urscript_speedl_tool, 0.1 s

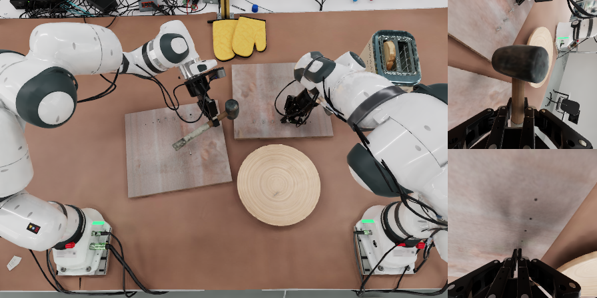R 208 998 497, -47 87 -14, 28 0 -96, 6. L -60 901 442, 38 60 -70, 37 -80 -48, 26. Camera 1034, -3 93 35, 100 3 0

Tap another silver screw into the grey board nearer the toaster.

speedl(in_tool([-0.031, 0.004, -0.051, 0.00, 0.00, 0.00]), a=5) # right
rq_move(203) # right
speedl(in_tool([0.000, 0.000, 0.000, 0.00, 0.00, 0.00]), a=5) # left
rq_move(254) # left
